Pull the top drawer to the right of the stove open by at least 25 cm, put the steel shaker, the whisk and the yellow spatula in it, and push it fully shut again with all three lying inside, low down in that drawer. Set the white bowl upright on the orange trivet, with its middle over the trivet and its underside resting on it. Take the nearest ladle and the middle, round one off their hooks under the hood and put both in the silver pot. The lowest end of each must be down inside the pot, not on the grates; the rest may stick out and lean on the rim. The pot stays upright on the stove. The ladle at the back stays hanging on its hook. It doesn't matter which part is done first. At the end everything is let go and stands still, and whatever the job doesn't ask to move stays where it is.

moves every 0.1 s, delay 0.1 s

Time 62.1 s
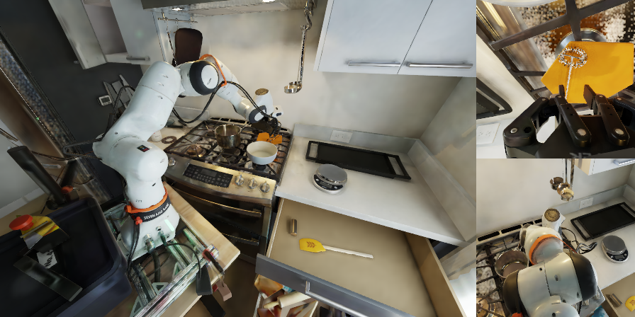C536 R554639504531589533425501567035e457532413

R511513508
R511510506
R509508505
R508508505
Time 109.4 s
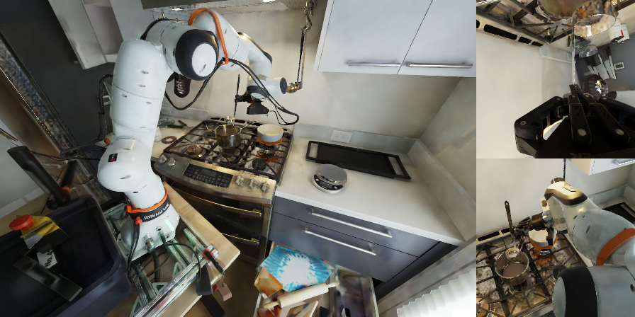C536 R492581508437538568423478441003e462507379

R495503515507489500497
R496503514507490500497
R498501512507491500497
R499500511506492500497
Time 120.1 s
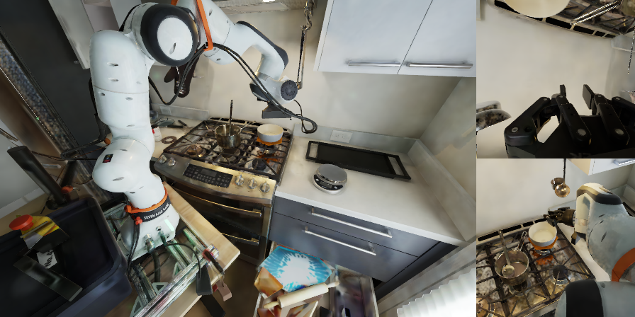C536 R538572490494536593400498495033e452499370

R538443478499528499505
R538441484499528499500
R539438493500527499500
R541436501501527498500
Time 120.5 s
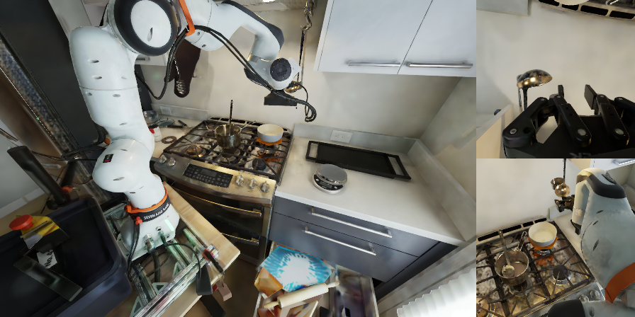C536 R552555484523536590403502524038e444495369

R542436505502525498500
R543439507501524498500
R537453507501519499500
R531467507501514500500
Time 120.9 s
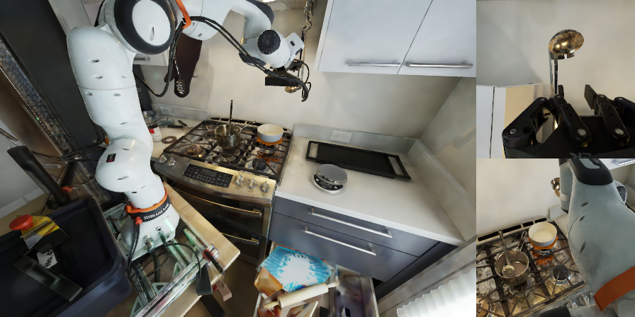C536 R564534484547534581413506548038e442494371

R521486506501508501500
R515497503501504501500
R510502502
R507503501
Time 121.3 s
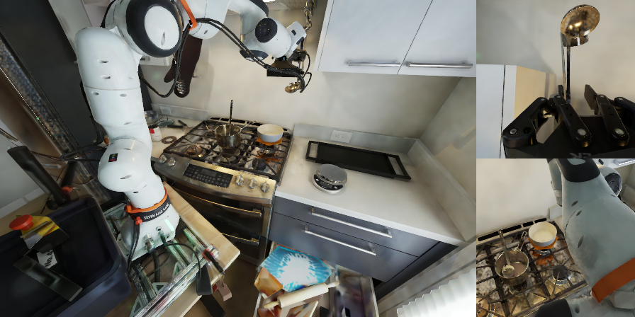C536 R569528486554533577417506556038e444496373

R505502501
R503501501
R503501501
R502501501
R502502501
R502502501
R502502501
R502502501
R502502501
R502502501
R502502501
R502501501
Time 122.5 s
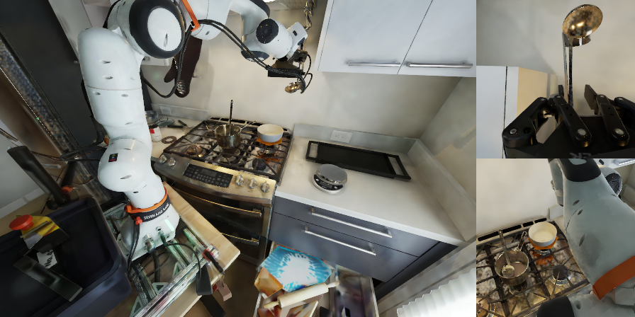C536 R570528486555533577417505556038e445496373

hold
hold
hold
hold
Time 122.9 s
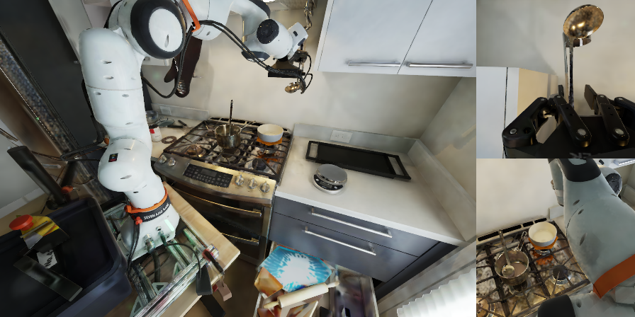C536 R570529486555533577417505556038e446496373

R506505512500500501500
R512510524
R512510523
R516512525
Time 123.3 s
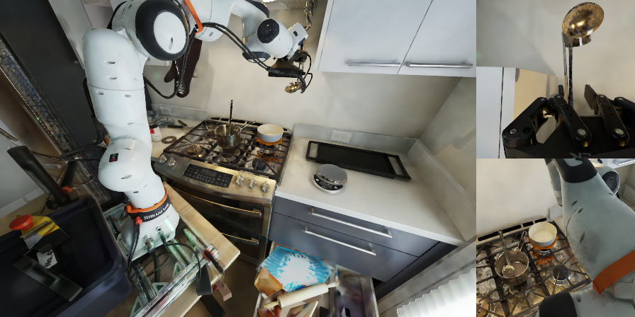C536 R571529489554534577417505556038e448498374

R518511523
R519508521501501501500
R516506518
R514504515
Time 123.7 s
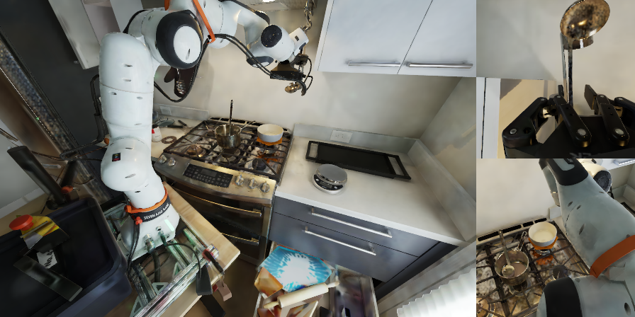C536 R575533496554534577417504556038e454502379

R512503513
R511502510
R510502509
R509502508
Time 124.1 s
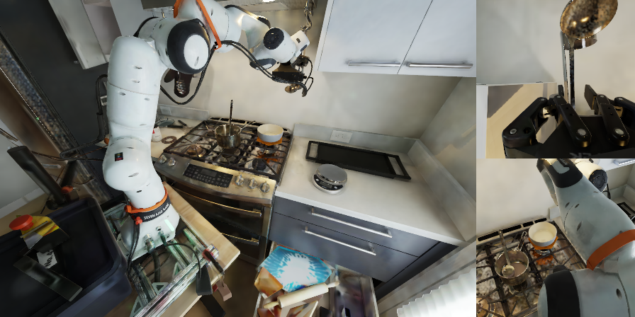C536 R578535500554534577418504557038e457505382

R509502507
R507501505
R505500502
R502499499
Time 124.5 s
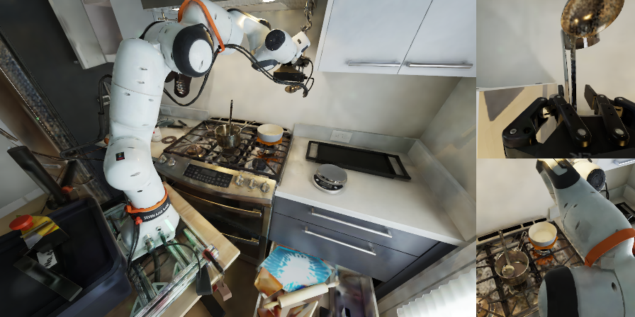C536 R579536502554534577418504557038e459507384

R500498496
R500498496500500500462
R499498496500500500462
R499498496500500500465
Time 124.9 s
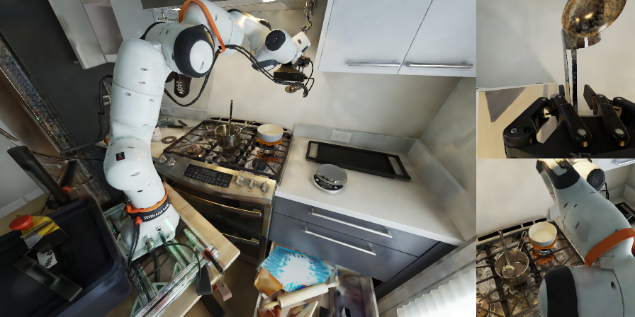C536 R580535502555534577418504557031e459507384

R499498496500500500474
R499499496500500500483
R499499496500499500490
R499499496500499500490
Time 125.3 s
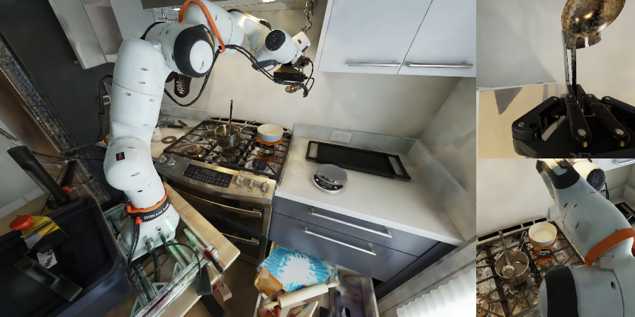C536 R580535502555534577418504557010e459507384

R499499496500499500490
R499499496
R499499496
R499499497
R498499497
R498499498
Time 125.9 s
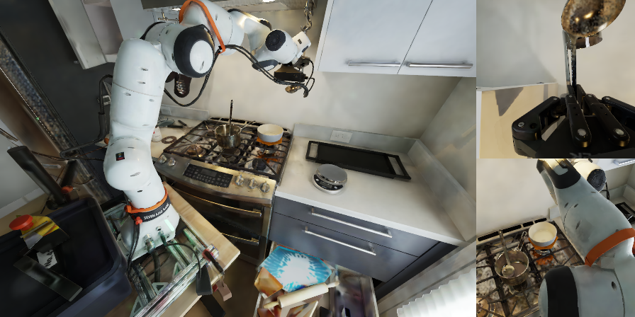C536 R580535502555534577418504557010e459507384

R498499498
R498499498
R498499498
R498499498
R498499498
R498499498
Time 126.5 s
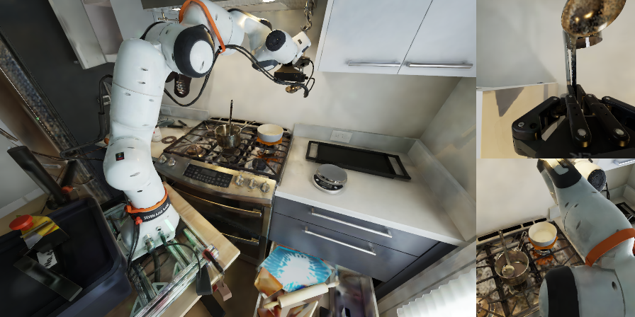C536 R580535501555533577418504557010e459507384

R497499499
R497499499
R497500500
R497501500
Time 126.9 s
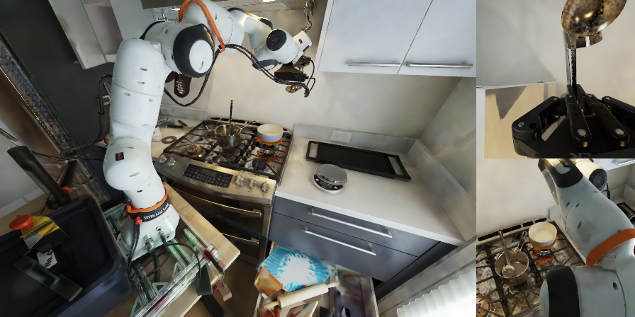C536 R580535501554533577418504556010e459507383

R498502500
R498502500
R498502500
R498502500
R498502500
R498502500
R498502500
R498502500
R499502500
hold
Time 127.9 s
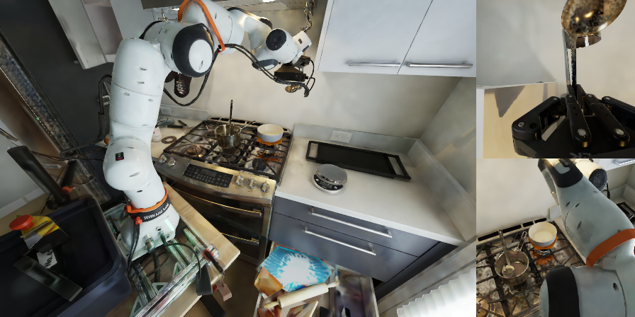C536 R580535501554533577417504556010e459507383

hold
hold
R491499503502501505490
R483498507504501511490
R476496510506501516490
